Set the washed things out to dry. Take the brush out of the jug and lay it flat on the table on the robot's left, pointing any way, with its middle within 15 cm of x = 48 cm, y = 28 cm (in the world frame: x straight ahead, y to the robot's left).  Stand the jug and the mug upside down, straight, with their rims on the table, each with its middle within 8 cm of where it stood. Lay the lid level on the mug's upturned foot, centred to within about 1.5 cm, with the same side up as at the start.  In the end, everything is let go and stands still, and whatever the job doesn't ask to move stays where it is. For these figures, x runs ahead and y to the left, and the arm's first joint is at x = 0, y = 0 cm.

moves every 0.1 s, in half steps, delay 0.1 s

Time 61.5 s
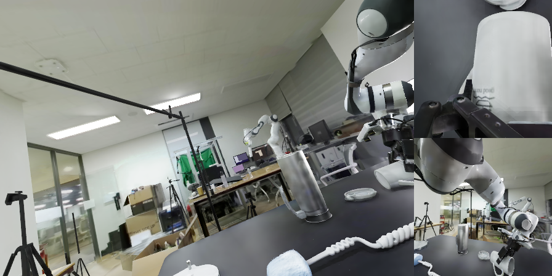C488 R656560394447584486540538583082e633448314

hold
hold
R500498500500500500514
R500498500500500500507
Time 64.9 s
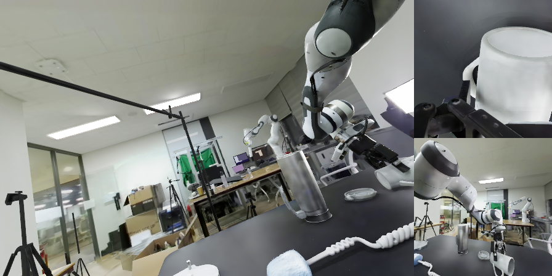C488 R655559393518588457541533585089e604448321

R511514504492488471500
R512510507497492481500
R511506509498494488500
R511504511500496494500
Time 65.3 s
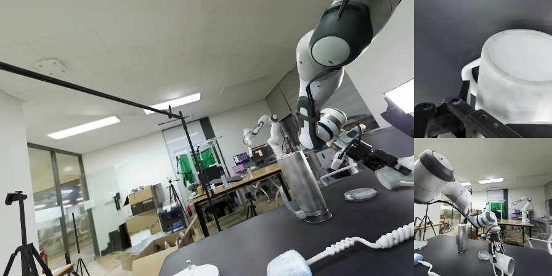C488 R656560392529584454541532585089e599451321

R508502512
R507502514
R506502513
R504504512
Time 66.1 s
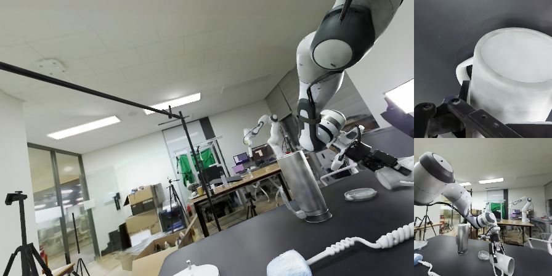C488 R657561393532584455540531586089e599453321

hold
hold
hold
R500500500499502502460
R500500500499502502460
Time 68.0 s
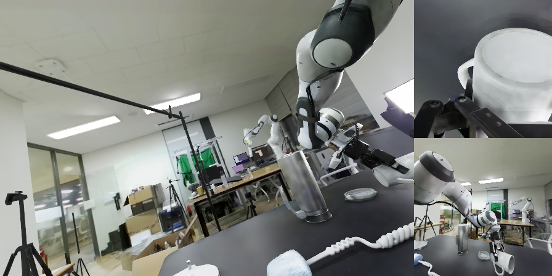C488 R656556395531584456541530586080e599451321

R501458487
R502468484
R502472484
R502474486
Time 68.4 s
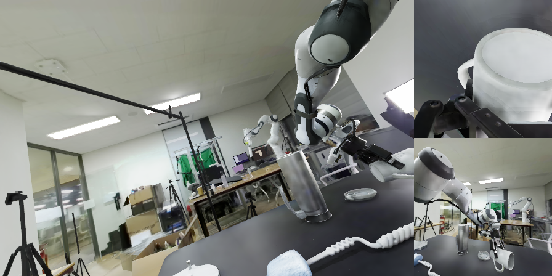C488 R657554395531584456541530586080e599449321

R498480488
R497486492
R498496495
hold
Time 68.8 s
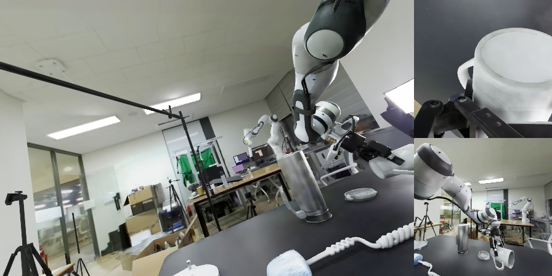C488 R656550393531584455540531586080e598446321

R502504501
R505504504
R504504506
R504504506
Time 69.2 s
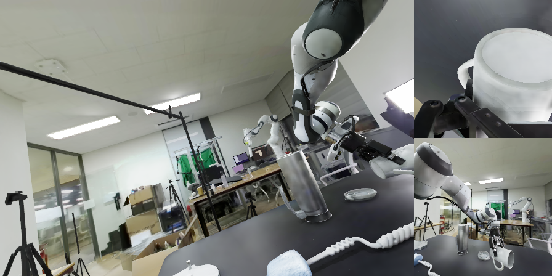C488 R656550393531584455540532586080e598446320

R504504506
R504504506
R504504506
R504504506
R503498510505500509490
R504494512509502516490
R504490517513504531490
R498486521518508546490
R492484525523510556490
R489480528525512560490
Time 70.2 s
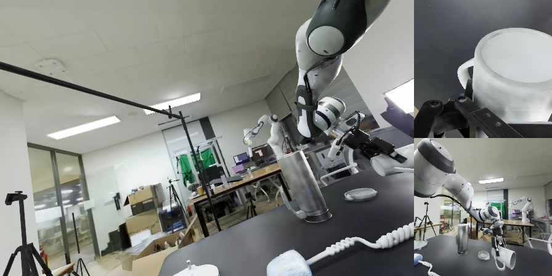C488 R659550394522588458537533587080e602444320

R484480528528512559490
R481482527528512559490
R476484527529512557490
R475486524527514556490
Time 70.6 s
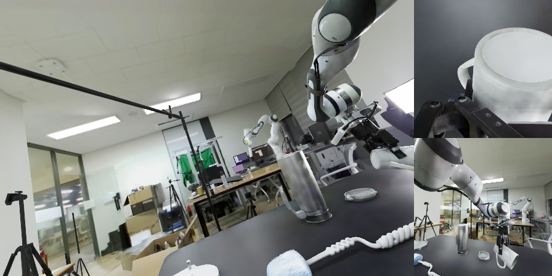C488 R660548396496595468533532589080e613440318

R475486524529514557490
R474484522529514557490
R475480520529516557490
R473478519530516555490
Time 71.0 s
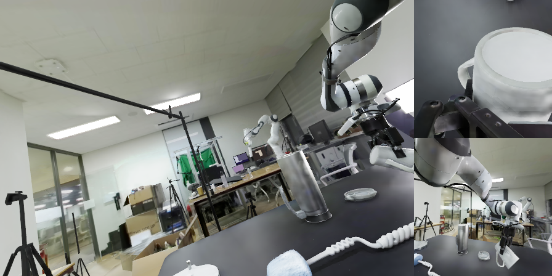C488 R660548398471594481530527591080e623439316

R472476517530516555490
R472476517531516556490
R471476512531516556490
R470478510532516554490
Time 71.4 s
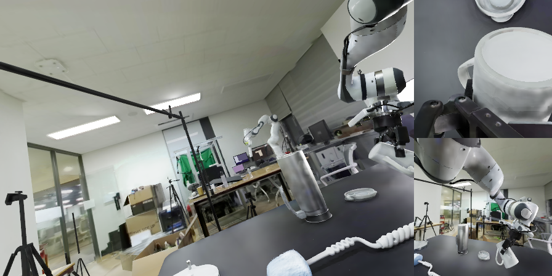C488 R660546400449586497530521593080e632439312

R471482508532516554490
R471484508532516554490
R471488508534516555490
R474490507535516553490
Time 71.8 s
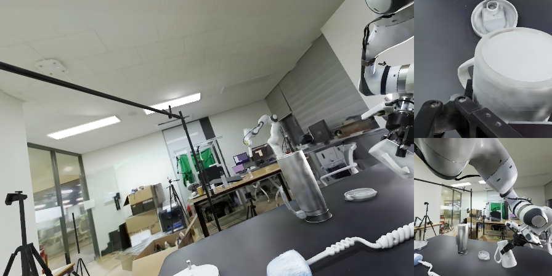C488 R659544400430569515531511594080e642440307

R475494507534514550490
R477494508533514548490
R478498511525512540490
R480504513519510533490
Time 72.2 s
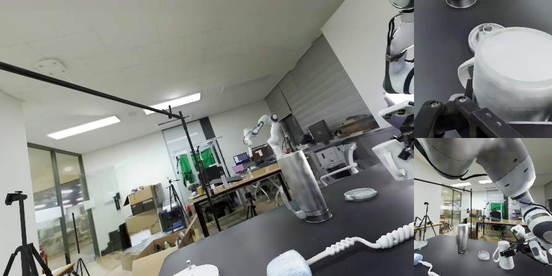C488 R658545399419551528534503594080e649445304

R483506517512508524490
R484508519508506518490
R485508520503506514490
R487508521502506512490
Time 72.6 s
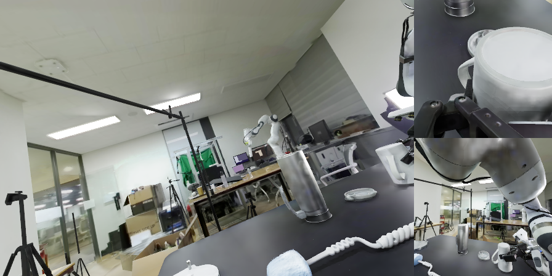C488 R658548399416546531535501594080e651448303

R490508520502506512490
R491504518502506512490
R491502518502506512490
R491498518502506512490
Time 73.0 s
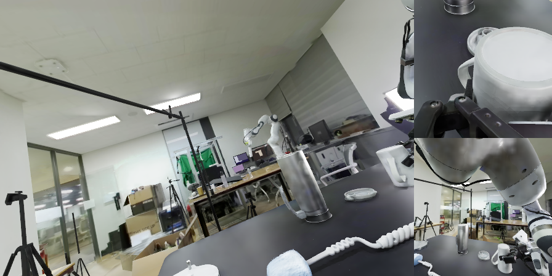C488 R657550399416546530534500594080e651450303

R491494518502506512490
R491494518502506512490
R491494518502506512490
R490496513500506511490
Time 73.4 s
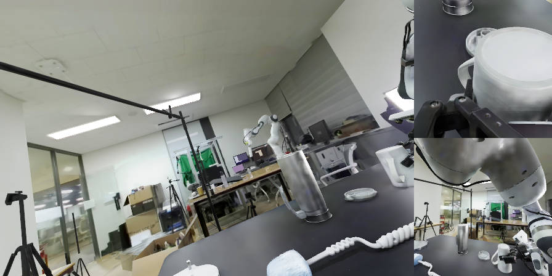C488 R657549400416544532535500594080e651451303

R494498509499504508490
R499498504
R501496503
R502496501
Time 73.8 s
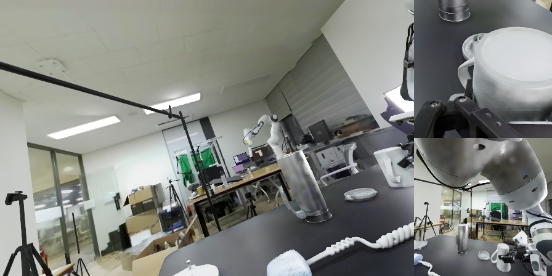C488 R656550401415541533537500593080e652453303

R500496500
hold
hold
hold
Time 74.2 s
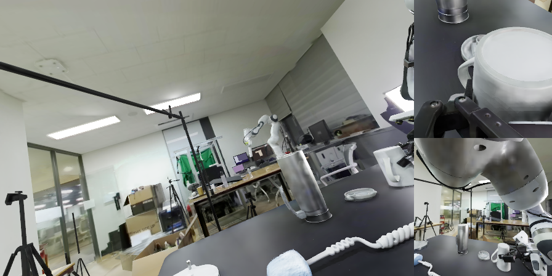C488 R656549401415540533537501593080e652453303

hold
R499500497499500497514
R499500497499500497508
R499500497499500497508
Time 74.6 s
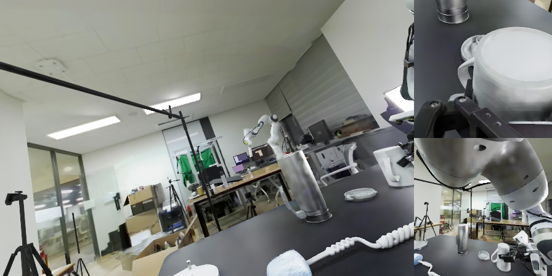C488 R656549401415540533537502593085e652453303

hold
R500506496
R498510495
R499510493
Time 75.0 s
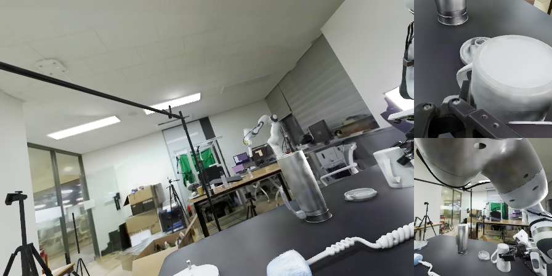C488 R656548402415540534537501593088e652452303

R498510495
R500508496
R501506498
R503504499
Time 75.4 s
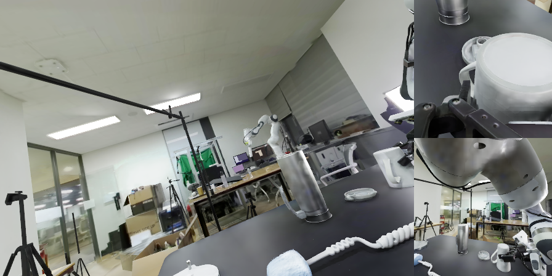C488 R656549401415540533537502593088e652452303

hold
hold
hold
hold
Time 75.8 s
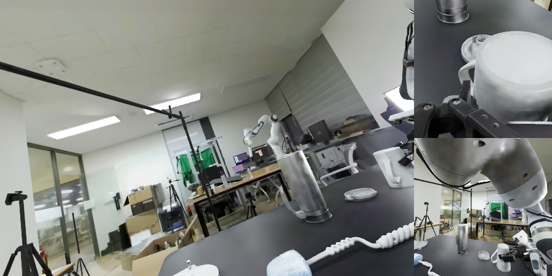C488 R656549401415541533538502593088e652452303

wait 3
R516488493
R531474487
R554454479
R571434468
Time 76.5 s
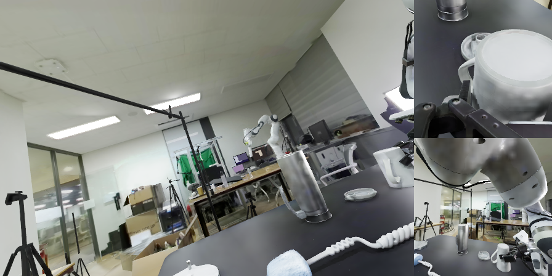C488 R659548401416543534538501592088e652450302

R580420463500496500500
R581416464499496497500
R548420478493492484500
R512428492490488472500
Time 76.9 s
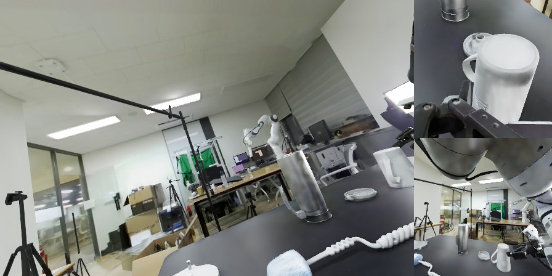C488 R671537396418546534538499593088e653444300

R466438504486484460500
R435450511483484452500
R411464512482486449500
R401474505482488449500
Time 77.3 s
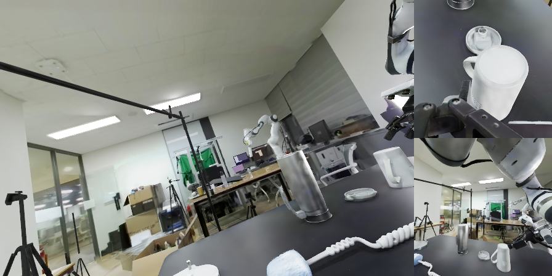C488 R667529399428564525529496596088e645431301

R398488496483488450500
R399498488483490450500
R428502482488494465500
R430508481487494467500
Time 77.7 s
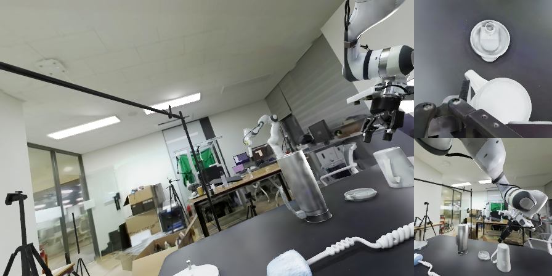C488 R652528401445582516520495598088e629417303

R430514481488494465500
R446514485490496470500
R432520488489494468500
R425524487489492463500
